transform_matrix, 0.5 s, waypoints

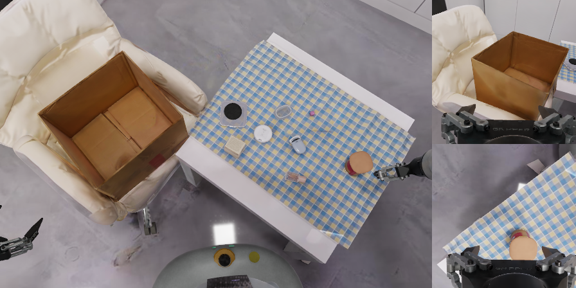R 324 -474 150, 17 2 -99, -18 98 -1, 103. L 295 454 257, 75 -31 -59, -37 -93 2, 104. Camera 171 18 1075, 28 -3 -96, -10 -99 0
right matrix: -0.970 -0.176 0.168 0.324 -0.174 0.984 0.025 -0.474 -0.169 -0.005 -0.986 0.150; gripper: 0.103
left matrix: 0.551 -0.371 0.748 0.295 -0.201 -0.928 -0.313 0.454 0.810 0.022 -0.586 0.257; gripper: 0.104

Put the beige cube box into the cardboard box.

left matrix: 0.250 -0.730 0.636 0.413 -0.514 -0.657 -0.552 0.305 0.821 -0.188 -0.539 0.267
